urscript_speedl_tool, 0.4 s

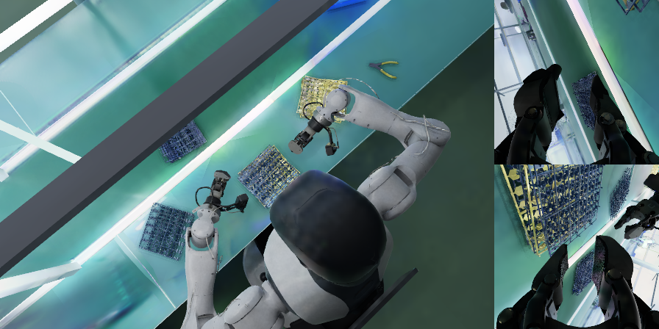R 182 1248 276, -57 55 -62, -37 -84 -40, 26. L -93 1267 175, 24 45 86, -15 89 -43, 27. Camera 1394, 0 99 17, 100 0 0

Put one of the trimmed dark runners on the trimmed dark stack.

speedl(in_tool([0.000, 0.000, 0.000, 0.00, 0.00, 0.00]), a=5) # right
rq_move(200) # right
speedl(in_tool([0.216, 0.063, -0.093, -0.16, 0.75, 0.36]), a=5) # left
rq_move(199) # left
